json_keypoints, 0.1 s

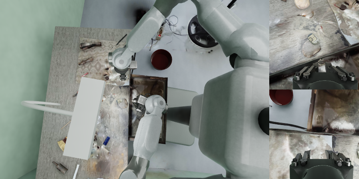R 466 -185 172, 5 2 -100, -22 98 1, 43. L 369 -31 151, 43 -4 -90, -17 -99 -3, 19. Camera 349 35 1105, 3 -15 -99, -98 -18 0
{"right": {"points": [460.3, -187.1, 292.1, 472.9, -216.0, 172.0, 458.9, -154.3, 172.4]}, "left": {"points": [316.8, -25.2, 258.9, 365.5, -50.1, 150.2, 372.2, -11.1, 151.5]}}

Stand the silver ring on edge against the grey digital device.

{"right": {"points": [460.0, -187.2, 291.8, 472.9, -216.8, 171.8, 458.6, -153.9, 172.1]}, "left": {"points": [320.5, -1.4, 252.1, 377.0, -33.8, 150.1, 387.9, -3.6, 151.6]}}
